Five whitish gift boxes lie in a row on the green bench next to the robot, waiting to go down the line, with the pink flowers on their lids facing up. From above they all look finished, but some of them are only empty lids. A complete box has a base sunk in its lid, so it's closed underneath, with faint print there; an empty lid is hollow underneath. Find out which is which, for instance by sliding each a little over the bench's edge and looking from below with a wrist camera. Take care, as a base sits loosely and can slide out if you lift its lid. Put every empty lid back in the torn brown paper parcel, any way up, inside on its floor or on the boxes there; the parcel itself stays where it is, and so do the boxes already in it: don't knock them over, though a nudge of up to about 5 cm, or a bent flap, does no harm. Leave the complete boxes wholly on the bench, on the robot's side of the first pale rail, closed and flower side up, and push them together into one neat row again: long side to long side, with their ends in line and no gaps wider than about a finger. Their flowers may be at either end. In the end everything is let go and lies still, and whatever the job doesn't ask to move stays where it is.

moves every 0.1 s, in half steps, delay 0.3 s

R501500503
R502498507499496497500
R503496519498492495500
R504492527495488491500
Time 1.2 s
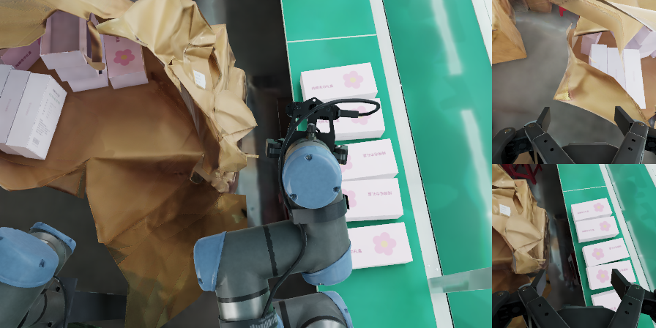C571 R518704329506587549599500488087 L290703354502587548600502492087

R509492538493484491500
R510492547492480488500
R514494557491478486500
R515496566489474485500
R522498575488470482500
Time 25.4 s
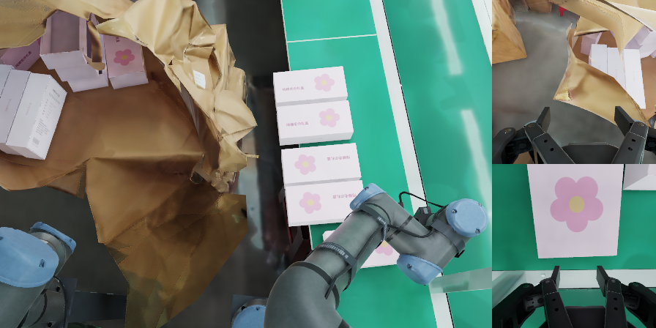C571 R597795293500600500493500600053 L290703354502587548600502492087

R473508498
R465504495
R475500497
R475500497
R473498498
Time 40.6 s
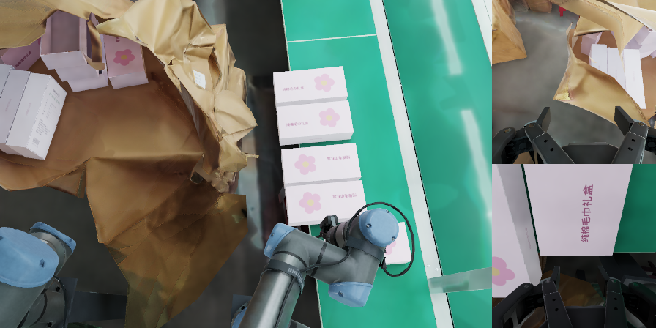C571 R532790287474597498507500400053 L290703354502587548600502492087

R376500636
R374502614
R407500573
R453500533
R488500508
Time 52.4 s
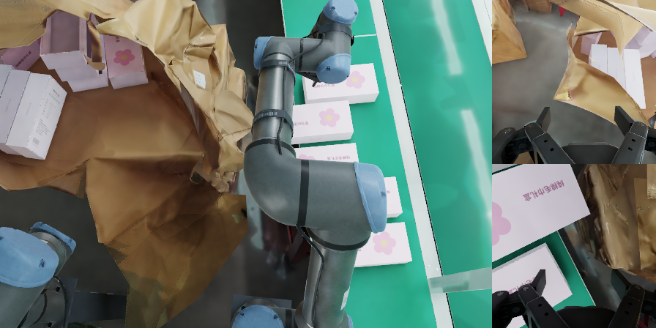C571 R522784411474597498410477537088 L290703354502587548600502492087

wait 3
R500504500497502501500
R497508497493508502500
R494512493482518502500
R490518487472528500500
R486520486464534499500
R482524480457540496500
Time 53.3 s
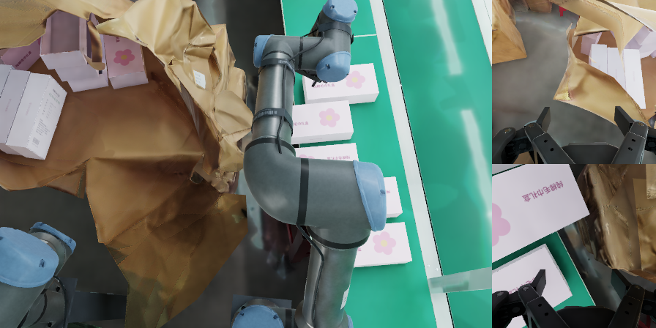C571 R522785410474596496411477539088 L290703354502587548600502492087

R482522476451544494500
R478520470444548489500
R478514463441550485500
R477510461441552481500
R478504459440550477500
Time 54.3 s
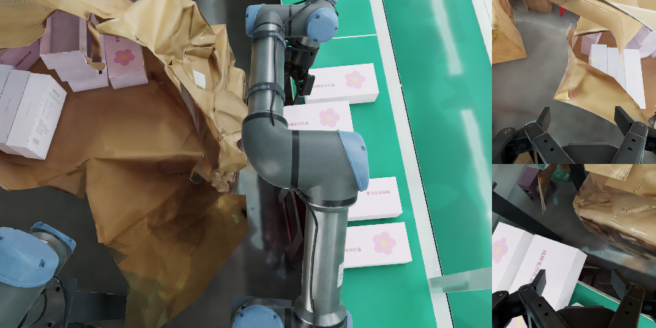C571 R514790397471577444461544581088 L290703354502587548600502492087

R488486471465522475500
R490488481472516483500
R494494487483508489500
R498498495493504495500
hold
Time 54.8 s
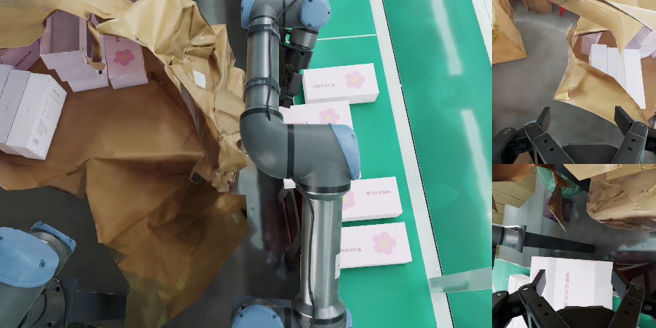C571 R510787390470561426492575565088 L290703354502587548600502492087

hold
R500494500
R500494500
R500496500
hold
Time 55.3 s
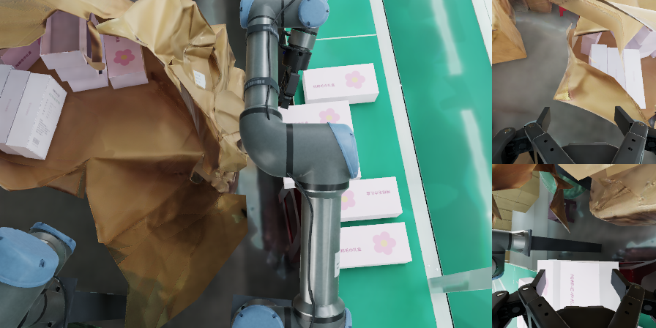C571 R509787389470558424496579561088 L290703354502587548600502492087

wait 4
R501512498
R501524496
R500532494
R500522496
R500522496
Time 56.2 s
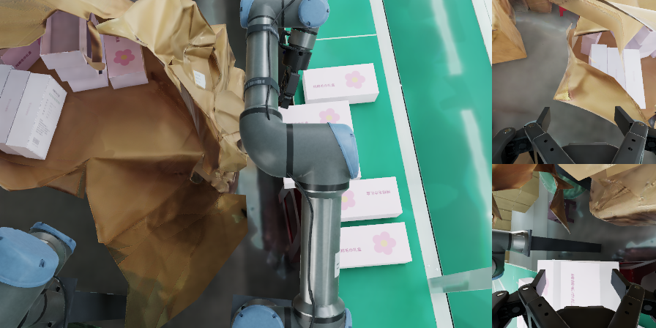C571 R510788388470558424496579562088 L290703354502587548600502492087

R501524498
R500530496
R501524496
R500526494
R500522494
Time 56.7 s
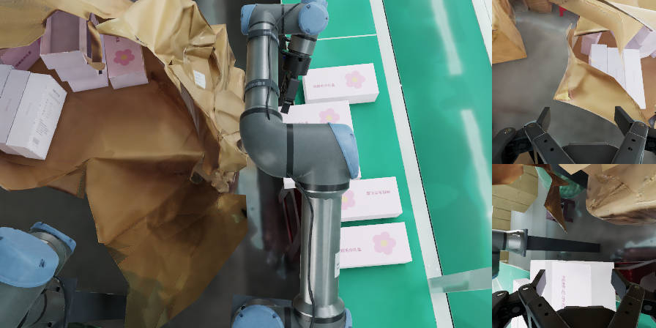C571 R510793388470558424496578562088 L290703354502587548600502492087

R501524492
R500520494
R500518494
R500512496
R500508494
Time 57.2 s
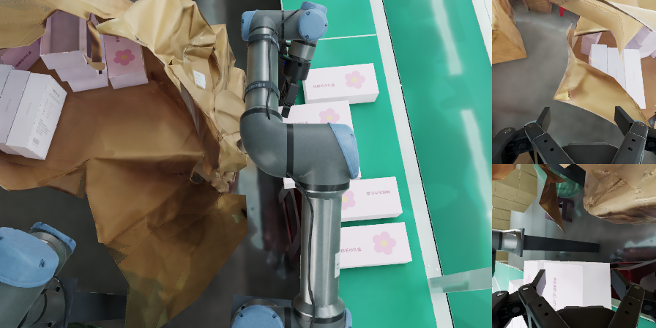C571 R510798386470558424496579562088 L290703354502587548600502492087

R500504494
R502506490
R501508492
R501506492
R500506494
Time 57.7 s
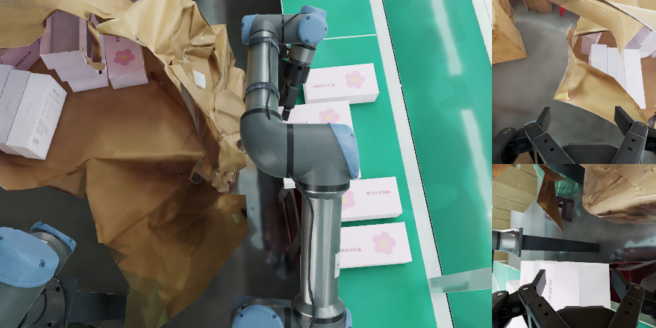C571 R510800385470558424496579562088 L290703354502587548600502492087

R500504494
R500504494
R500502494
R500502494
R501504496
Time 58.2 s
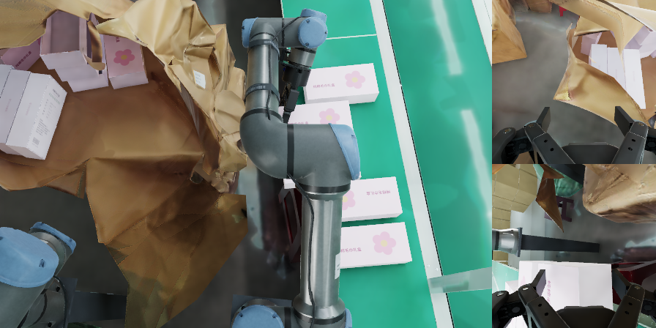C571 R510802383470558424496579562088 L290703354502587548600502492087

R502504494
R502504494
R500502494
R500502496
R500502496
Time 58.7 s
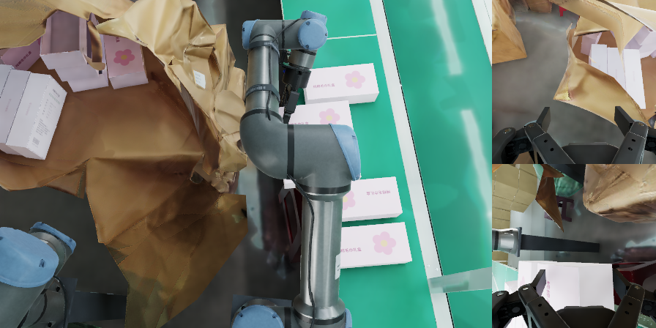C571 R510802382470558424496579562088 L290703354502587548600502492087

R500504494
R500504494
R501502496
hold
hold
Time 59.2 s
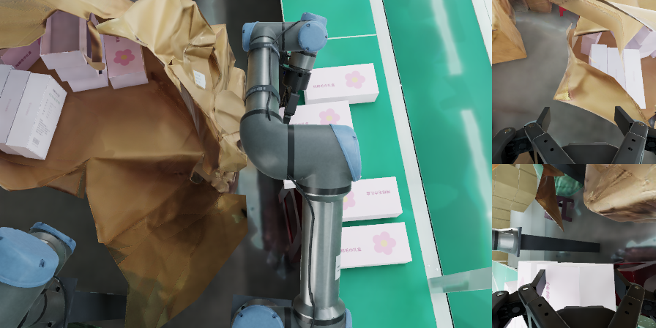C571 R510803381470558424496579562088 L290703354502587548600502492087

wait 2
R500500500500502500460
R500500500500502500460
R500500500500502500460
R500502500500500500460
R500502500500500500460
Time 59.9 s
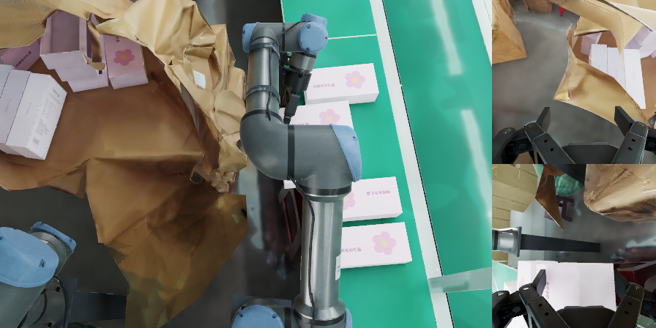C571 R510803381470558424497579562085 L290703354502587548600502492087

R500502500500500500460
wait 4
R499496508
R500488517
R500478517
R498474510498500499460
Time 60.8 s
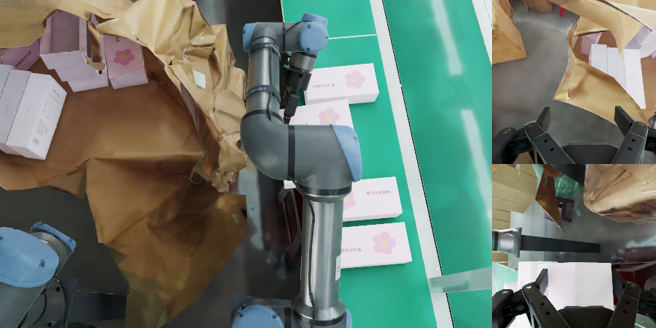C571 R510802381470558424497579562082 L290703354502587548600502492087

R498472506498500499460
R498468506500500500460
R498470506500500500460
R498468506500500500460
R498476506500500500460
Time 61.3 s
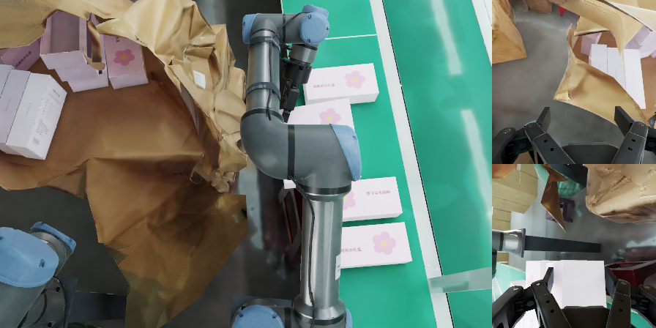C571 R510797384470558424497579561068 L290703354502587548600502492087

R497478501500500500460
R497472501500500500460
R497464501
R497464501
R497466501
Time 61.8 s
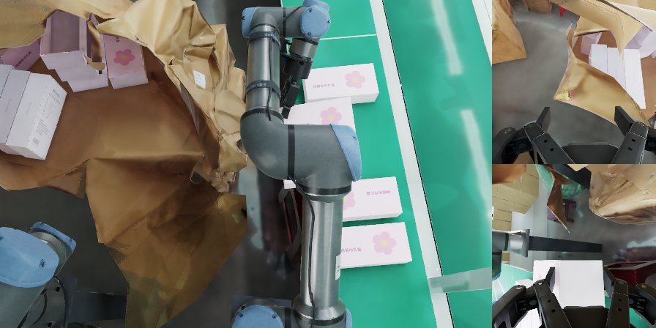C571 R510791384470558424497579561065 L290703354502587548600502492087

R497466503
R497466503
R497468501
R497480501
R497492501
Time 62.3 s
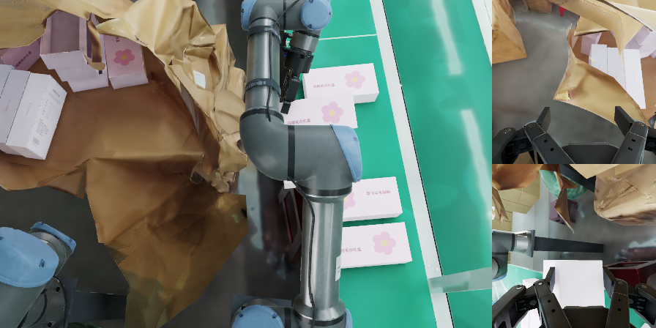C571 R510784385470558424497579561065 L290703354502587548600502492087

hold
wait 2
R496492499502496501490
R492474493506490500490
R487446484513478501490
R479418472519466501490
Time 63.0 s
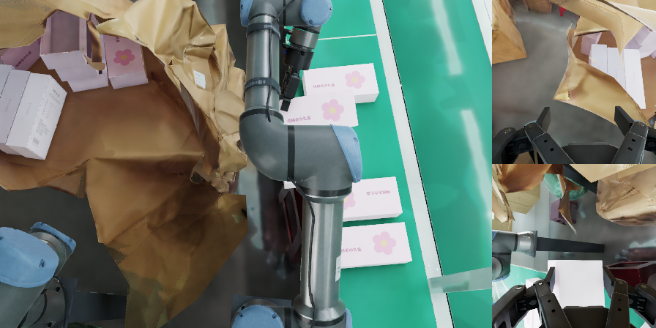C571 R510781385470558424497579561065 L290703354502587548600502492087

R474396462525454501490
R472380450529446503490
R474370440532440502490
R478366429532434500490
R484366421533430498490
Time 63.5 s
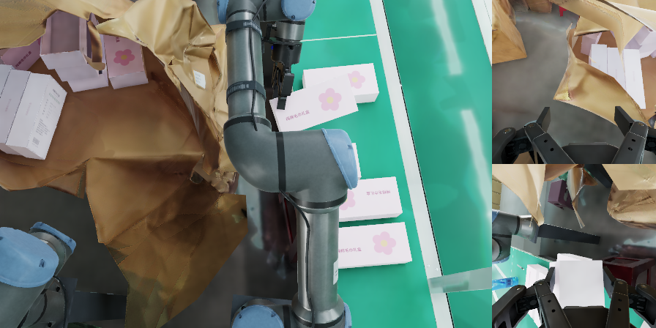C571 R506765379487567427481570569065 L290703354502587548600502492087

R491372415533428498490
R498382411534428496490
R507394412532430495490
R514408415529432492490
R519424424527438491490
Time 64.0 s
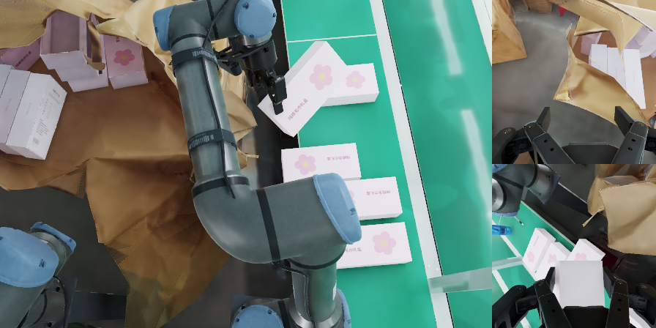C571 R502735363521584450444553564065 L290703354502587548600502492087

R523440432525444491490
R523452442521454491490
R520466454516462491490
R517478468513472494490
R512488481508482497490
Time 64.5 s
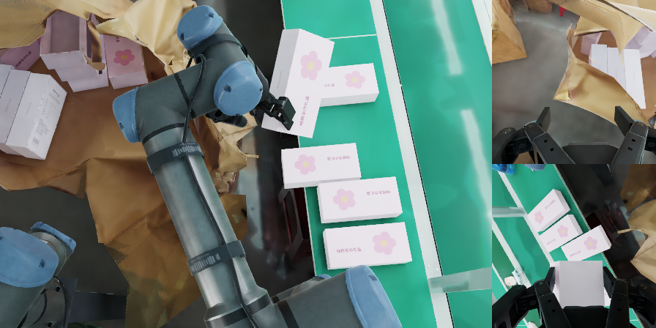C571 R505716345543589486420545541065 L290703354502587548600502492087

R506494491503492499490
hold
hold
hold
hold
